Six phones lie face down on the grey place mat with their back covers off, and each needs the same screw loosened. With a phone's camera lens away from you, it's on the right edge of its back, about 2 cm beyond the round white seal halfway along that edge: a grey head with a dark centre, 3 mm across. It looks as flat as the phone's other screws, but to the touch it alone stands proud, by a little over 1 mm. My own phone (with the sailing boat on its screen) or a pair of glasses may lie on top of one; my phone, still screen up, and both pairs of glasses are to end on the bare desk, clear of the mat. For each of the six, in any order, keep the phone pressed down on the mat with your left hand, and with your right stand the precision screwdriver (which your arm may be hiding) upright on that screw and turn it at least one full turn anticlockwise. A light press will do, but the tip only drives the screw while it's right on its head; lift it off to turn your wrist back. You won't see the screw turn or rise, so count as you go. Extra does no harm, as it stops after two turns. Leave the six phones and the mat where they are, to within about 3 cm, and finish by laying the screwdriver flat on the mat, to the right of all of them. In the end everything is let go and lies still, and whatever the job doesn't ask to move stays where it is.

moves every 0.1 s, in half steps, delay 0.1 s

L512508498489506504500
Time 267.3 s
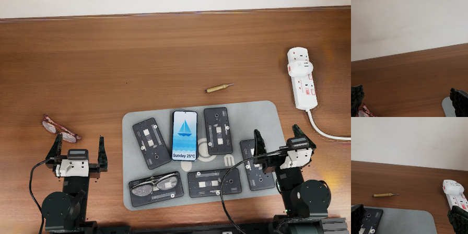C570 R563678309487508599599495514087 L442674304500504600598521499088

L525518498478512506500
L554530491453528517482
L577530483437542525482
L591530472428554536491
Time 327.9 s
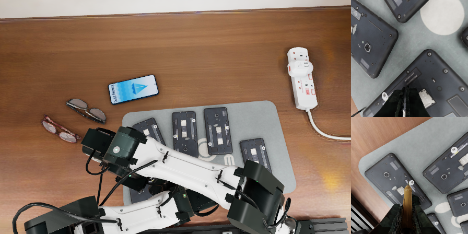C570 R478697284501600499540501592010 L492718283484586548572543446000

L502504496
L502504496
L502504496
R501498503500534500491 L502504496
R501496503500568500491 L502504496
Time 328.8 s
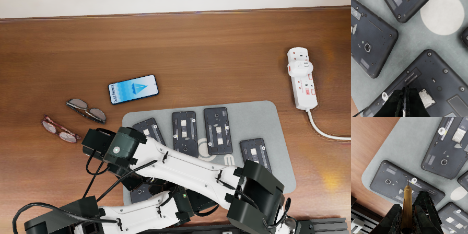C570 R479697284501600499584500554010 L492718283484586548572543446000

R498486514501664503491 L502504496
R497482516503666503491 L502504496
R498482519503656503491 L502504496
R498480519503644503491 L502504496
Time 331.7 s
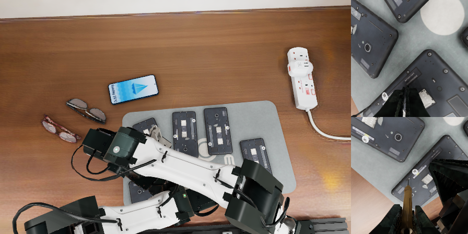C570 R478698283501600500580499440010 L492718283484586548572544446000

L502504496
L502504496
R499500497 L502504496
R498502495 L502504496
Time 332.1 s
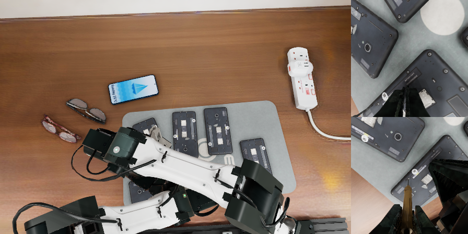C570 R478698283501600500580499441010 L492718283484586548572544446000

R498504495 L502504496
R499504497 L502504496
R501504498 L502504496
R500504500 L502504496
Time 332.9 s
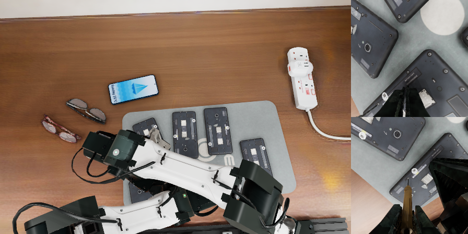C570 R478700282501600500581499441010 L492718283484586548572544446000

R500502500 L502504496
R500504500 L502504496
R502504501 L502504496
R503504499 L502504496
R503504499 L502504496
R503504499 L502504496
R503504499 L502504496
R503504499 L502504496
R503504499 L502504496
R503504499 L502504496
R503504499 L502504496
R503504499 L502504496
R503504499500480500491 L502504496
R503504499500458500491 L502504496
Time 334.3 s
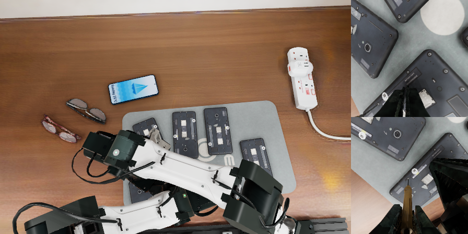C570 R478700282501600500582499442010 L492718283484586548572544446000

R503504499501418498491 L502504496
R503504499501388498491 L502504496
R502504501500366500491 L502504496
R504504500500354500491 L502504496
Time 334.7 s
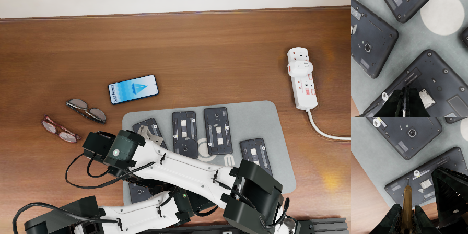C570 R478700283501600499599499483010 L492718283484586548572544446000

R503504499500348500491 L502504496
R504504500501344498491 L502504496
R504504500501344498491 L502504496
R504504500501342498491 L502504496
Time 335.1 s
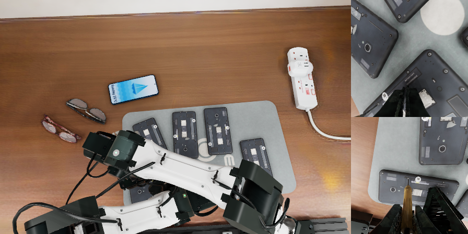C570 R478700283501600499585500553010 L492718283484586548572544446000

R504504500501342498491 L502504496
R504504500501342498491 L502504496
R504504500500342500491 L502504496
R504504500500342500491 L502504496
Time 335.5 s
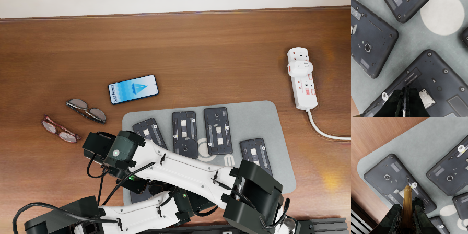C570 R478700283501600498525502597010 L492718283484586548572544446000

R504504500501342498491 L502504496
R504504502501344498491 L502504496
R504504502501344498491 L502504496
R504504502500344500491 L502504496
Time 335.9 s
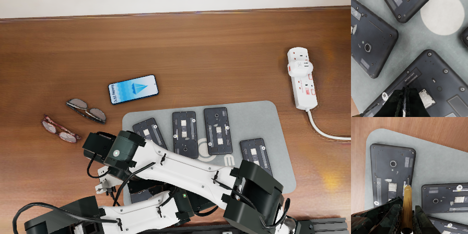C570 R477700283502600498452503587010 L492718283484586548572544446000

R504504502500342500491 L502504496
R504504502501342498491 L502504496
R504504502503386499491 L502504496
R504504502503430499491 L502504496
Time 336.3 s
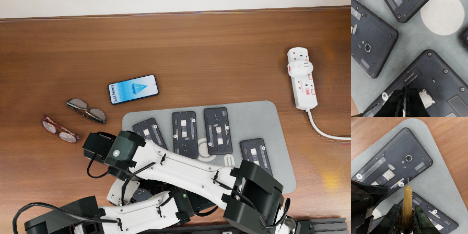C570 R477700283503600498406503533010 L492718283484586548572544446000

R504504502501464498491 L502504496
R506504502501482498491 L502504496
R505504504500490500491 L502504496
R503504503 L502504496
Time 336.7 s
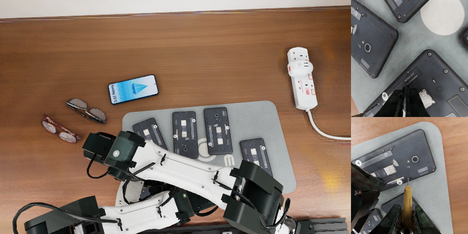C570 R477700283503600499402503520010 L492718283484586548572544446000

R504504502 L502504496
R504504502 L502504496
R506504502 L502504496
R506494502 L502504496
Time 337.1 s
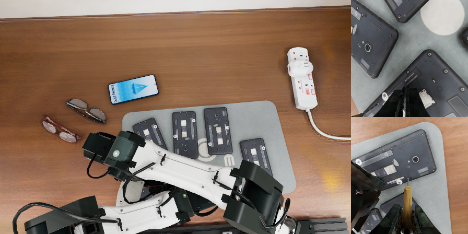C570 R477700283503600499402503518010 L492718283484586548572544446000

R506484502 L502504496
R503470503500502500491 L502504496
R500454504502504501491 L502504496
R497454507503544503491 L502504496
R491462511506582507491 L502504496
R493472512505622504491 L502504496
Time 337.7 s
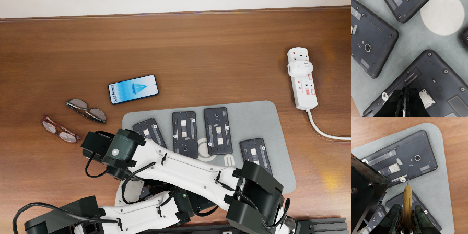C570 R478697283504600498405505531010 L492718283484586548572544446000

R494474513505648504491 L502504496
R494476515505664504491 L502504496
R498482514505672504491 L502504496
R497482516506676502491 L502504496
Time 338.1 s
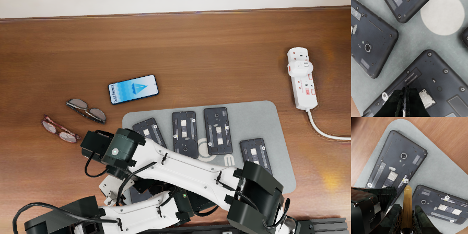C570 R478696283504600498449504586010 L492718283484586548572544446000

R497482516506678502491 L502504496
R497482516505678504491 L502504496
R497484516505680504491 L502504496
R497484516503680503491 L502504494
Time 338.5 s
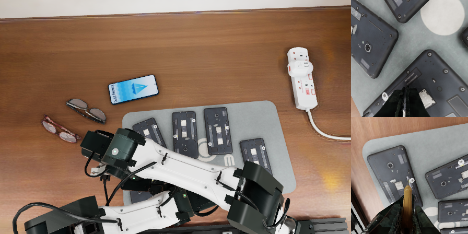C570 R479696283503600498530501595010 L492718283484586548572544446000

R499484517503680503491 L502504496
R498486519503680503491 L502504496
R498486521503680503491 L502504496
R499486522503682503491 L502504496
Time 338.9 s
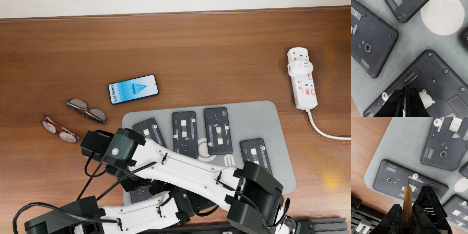C570 R479696283502600499591499542010 L492718283484586548572544446000

R499486522503682503491 L502504496
R498486521503664503491 L502504496
R498488521503644503491 L502504496
R496486520503600503491 L502504496
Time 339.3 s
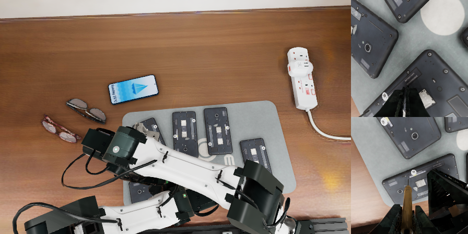C570 R479696283502600499594497465010 L492718283484586548572544446000

R496486518503562503491 L502504494
R496486518503534503491 L502504494
R496484518502520505491 L502504496
R496484518502514505491 L502504496
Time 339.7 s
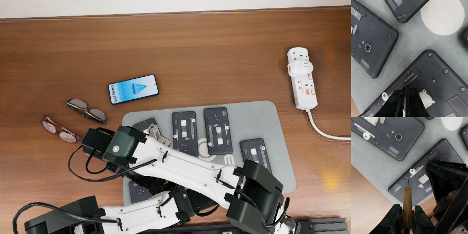C570 R479696283503600499583497445010 L492718283484586548572544446000

R496486518502510505491 L502504496
R494488513503508503491 L502504496
R496494505 L502504496
R495504496 L502504496
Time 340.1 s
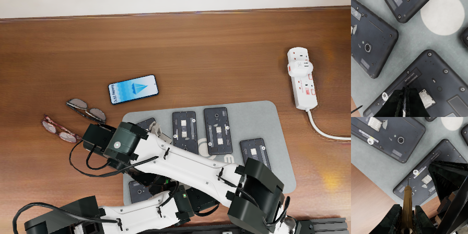C570 R478695285501600500581499441010 L492718283484586548572544446000

R498510490 L502504496
R497516486 L502504496
R498520484 L502504496
R501522483 L502504496
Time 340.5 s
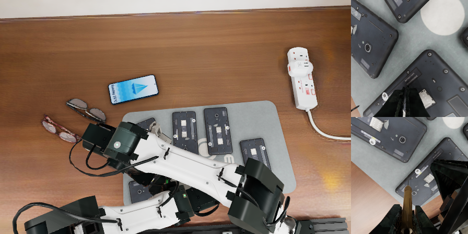C570 R477695285500600501579501439010 L492718283484586548572544446000

R504522482500496496491 L502504496
R505522483500494496491 L502504494
R506520485500494496491 L502504494
R506516485500494496491 L502504496
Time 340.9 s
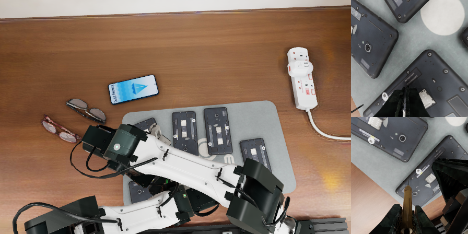C570 R477697285500600500579500439010 L492718283484586548572544446000

R504512486500494496491 L502504496
R504512486500494496491 L502504496
R504512486499494497491 L502504496
R505512489 L502504496
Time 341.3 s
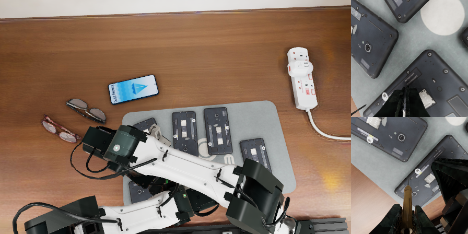C570 R477698284500600500580500439010 L492718283484586548572544446000

R504506495 L502504496
L502504496
L502504496
L502504496
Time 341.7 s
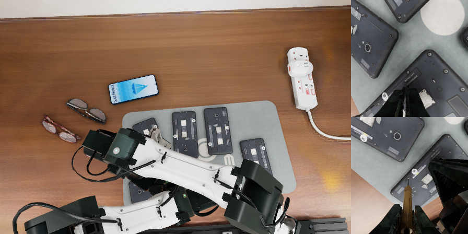C570 R478699283501600500580499440010 L492718283484586548572544446000

R499500497 L502504496
L502504496
R499502497 L502504496
L502504494
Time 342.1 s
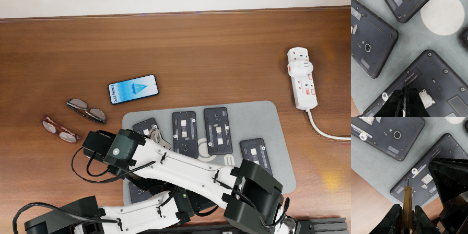C570 R478699283501600500581499441010 L492718283484586548572544446000

R500502500 L502504494
L502504496
R500502500 L502504496
L502504496
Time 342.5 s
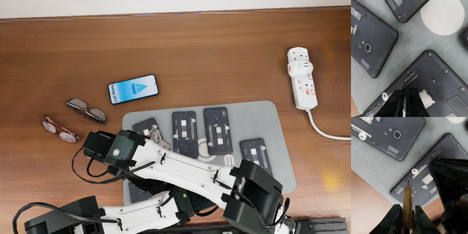C570 R478700283501600500581499441010 L492718283484586548572544446000

R500502500 L502504496
L502504496
R503504499 L502504496
R503504499 L502504496
R503504499 L502504496
R503504499 L502504494
R503504499 L502504496
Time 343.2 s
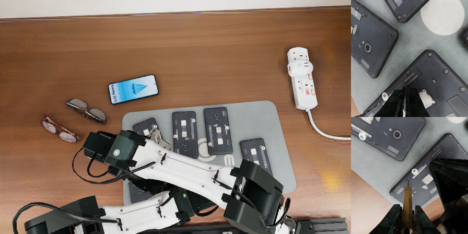C570 R478700283501600500581499441010 L492718283484586548572544446000

R503504499 L502504496
R503504499 L502504496
R503504499 L502504496
R503504499 L502504496
R503504499 L502504496
R503504499501480498491 L502504496
R503504499501458498491 L502504496
R503504499501418498491 L502504496
R503504499501388498491 L502504496
R503504499501366498491 L502504494
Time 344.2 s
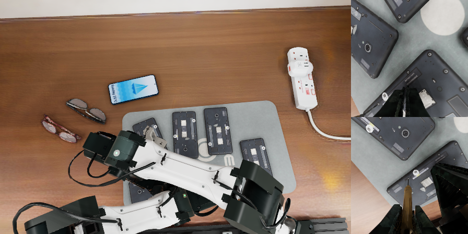C570 R478700283501600500595499468010 L492718283484586548572544446000

R503504499501354498491 L502504494
R503504499499348497491 L502504496
R503504499499346497491 L502504496
R502504501499346497491 L502504496
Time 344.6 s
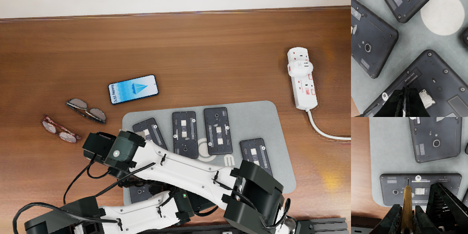C570 R478700283501600500593500538010 L492718283484586548572544446000

R502504501499344497491 L502504496
R502504501499344497491 L502504496
R503504499499344497491 L502504496
R504504500499344497491 L502504496
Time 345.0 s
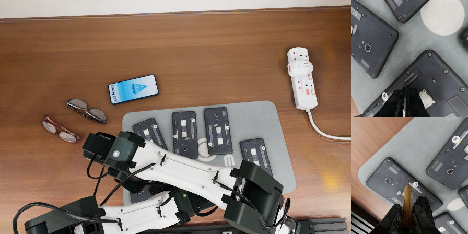C570 R478700283501600499541501591010 L492718283484586548572544446000

R504504502499344497491 L502504496
R504504502499344497491 L502504496
R504504502499346497491 L502504496
R504504502498346499491 L502504496
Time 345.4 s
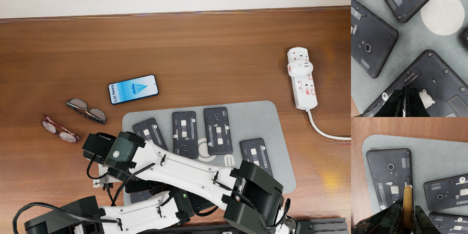C570 R477700283502600498467502594010 L492718283484586548572544446000

R504504502500346500491 L502504496
R504504502500344500491 L502504496
R504504502501346498491 L502504496
R504504502499388497491 L502504496
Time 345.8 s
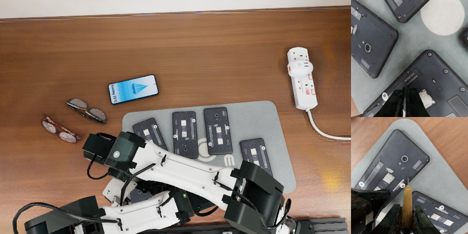C570 R477700283503600499411503546010 L492718283484586548572544446000

R504504502498432499491 L502504496
R504504502500466500491 L502504494
R504504502500484500491 L502504494
R504504502498494499491 L502504496
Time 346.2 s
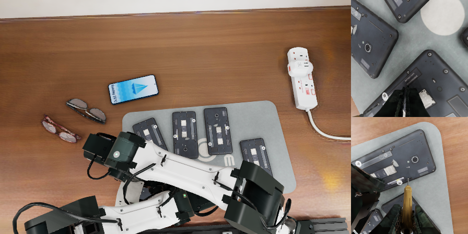C570 R477700283503600499402503519010 L492718283484586548572544446000

R504504502 L502504496
R504504502 L502504496
R503504503 L502504496
R503498503 L502504496
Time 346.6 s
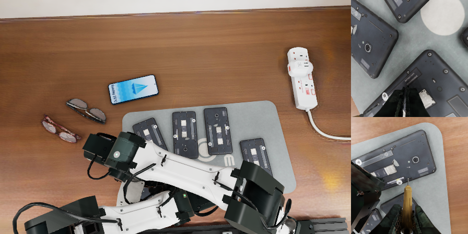C570 R477700283503600499402503518010 L492718283484586548572544446000

R503492503 L502504496
R503478503 L502504496
R500464504 L502504496
R497450507502508501491 L502504496
R488444512502516505491 L502504496
R488452519502550505491 L502504496
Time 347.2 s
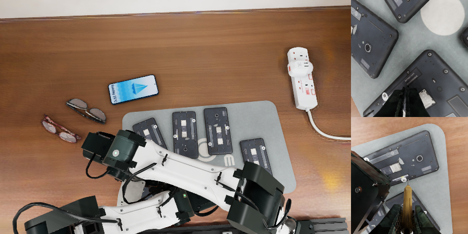C570 R478695283504600499402505519010 L492718283484586548572544446000

R490466524502582505491 L502504496
R490482533501620503491 L502504494
R494492539499646502491 L502504494
R497498547499666502491 L502504496
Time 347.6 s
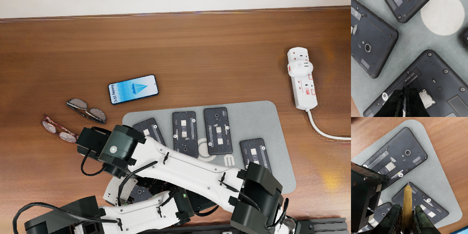C570 R476691285503600499419502559010 L492718283484586548572544446000

R499496548499676502491 L502504496
R497494547501680503491 L502498496
R498494545501680503491 L504490495
R500496546501682503491 L506472496
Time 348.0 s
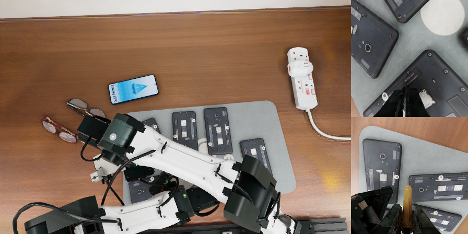C570 R477692290502600499489501599010 L492718283484586548572544446000

R502496546499682502491 L511456496
R502496546499684502491 L520440500
R502496546501682503491 L526430500500500489500
R500496546501682503491 L526436500501502487500
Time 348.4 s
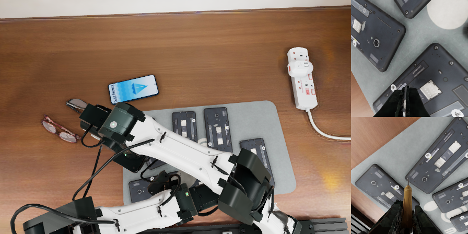C570 R477693296502600499568499574010 L491712282480586546570546446000

R502496546500682504491 L524448500503502488500
R502498546500684504491 L516464498501502492500
R504498545500684504491 L514472497501502492500
R504500541500672504491 L513476499501502492500
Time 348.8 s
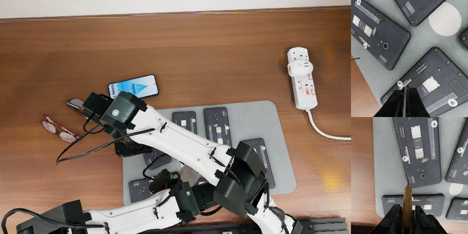C570 R477693301501600500600499497010 L492709282481586547571545446000

R504502537499658502491 L513476499501500492500
R504502532499622502491 L513476499501500492500
R502504525499590502491 L513478499501502492500
R503500519498556504491 L510484511504504491500
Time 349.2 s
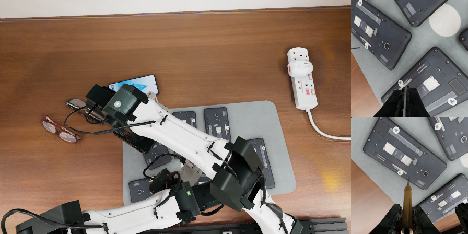C570 R478695304502600500579498439010 L493707282482586547572544446000

R502496516500534504491 L506494522506508496500
R503496514499520502491 L493506551514514504500
R503496512499514502491 L482514577520522509500
R503496514499512502491 L459528585524522519500
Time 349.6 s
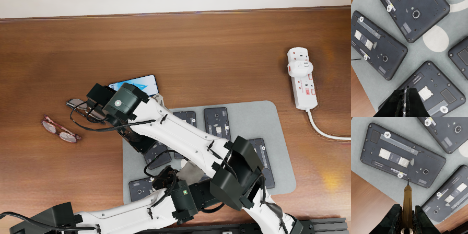C570 R478695304502600500573498431010 L497707288491584553573542446000

R503496514499510502491 L450534579524522526500
R500498511499508502491 L452544555515518526500
R496502505 L454554535508514527500
R493508495 L459558515502508525500
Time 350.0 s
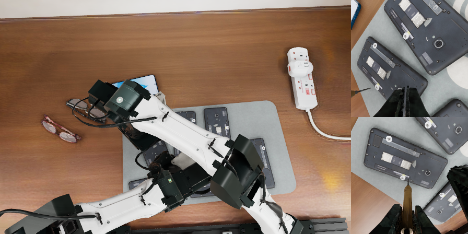C570 R478695306501600500569499428010 L494711299494577563568549445000

R491512490 L463554504499506522500
R493514486 L469540502499502517500
R492520483 L471532502498500514500
R497522481 L472526503499500513500
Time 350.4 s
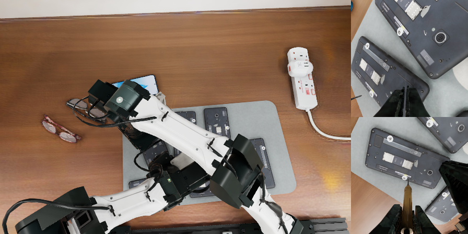C570 R477696307501600501568500427010 L493716300492577563564552444000

R497520481 L473522501500498511500
R497516481 L474520500500498511500
R497512481 L474518500500498511500
R497510481 L474518500500498511500
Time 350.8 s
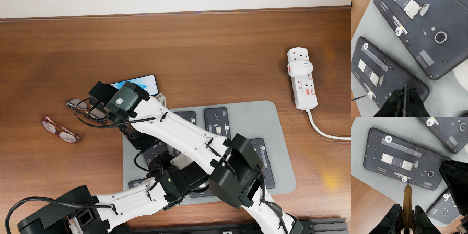C570 R477697306501600501568500426010 L493716300492577563564553444000

R499510482 L474518500500498511500
R499510482 L478514501499498508500
R499508482 L486508503
R497502486 L490508498
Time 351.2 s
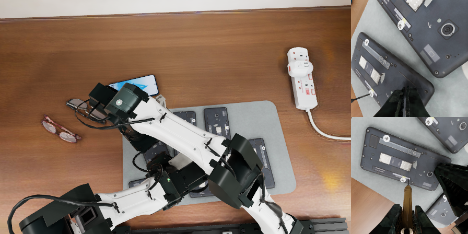C570 R477699305502600500568498427010 L491717300489576564563555445000

R497498492 L493508497
L494508498
L495508496
L495508496
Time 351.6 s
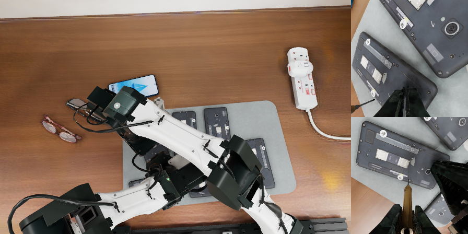C570 R477699304502600499569498427010 L490717300489576564562556445000

L495508496
L495508496
R499498497 L495508496
R500498496501498503491 L495508496
R498496495 L495508496
R498492495 L495508496
R498488495 L496508494
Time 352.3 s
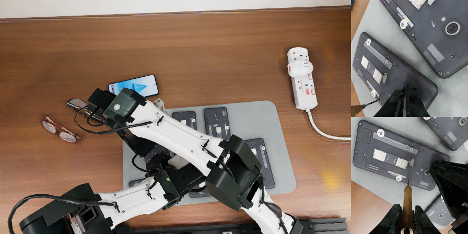C570 R477700304503600499569497428010 L490717301489576564562556445000

R497486497 L496508494
R499486497 L496508494
R498486499 L496508494
R500488500 L495508496
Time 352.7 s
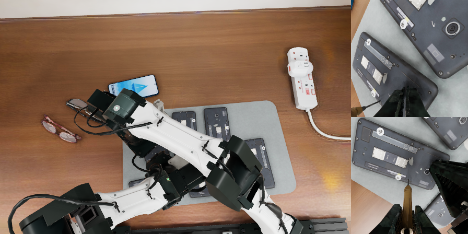C570 R477700303503600499569497428010 L490717301489576564562556445000

R498488499 L496508494
R498488499 L496508494
R497490501 L496508494
R497494501 L496508494
